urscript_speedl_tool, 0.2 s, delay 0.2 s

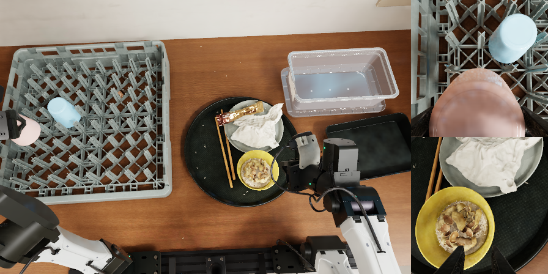R 202 742 213, -35 78 51, 93 21 31, 22. L -504 677 305, -2 88 48, 100 -1 6, 62. Camera 881, -1 93 37, 100 1 0

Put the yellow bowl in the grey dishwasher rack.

speedl(in_tool([0.002, -0.002, 0.002, 0.00, -0.01, -0.02]), a=5) # right
rq_move(194) # right
speedl(in_tool([0.001, 0.001, -0.002, -0.01, 0.01, 0.01]), a=5) # left
rq_move(198) # left
